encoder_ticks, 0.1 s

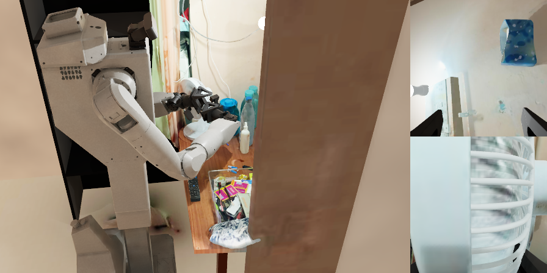R joints -33 2 60 66 -22 2 66, 400 364 201, -49 87 -8, 87 50 0, 58. L joints -26 21 -13 -140 -91 -10 -1, 395 65 419, 77 -56 30, 41 8 -91, 67. Camera 144 -1528 1330, 11 82 -56, 99 -13 0
1677,2068,2725,2801,1795,2073,2799,58,1757,2290,1901,454,1011,1936,2033,67

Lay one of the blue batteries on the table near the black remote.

1685,2044,2743,2842,1785,2062,2755,43,1757,2290,1901,454,1011,1936,2033,67
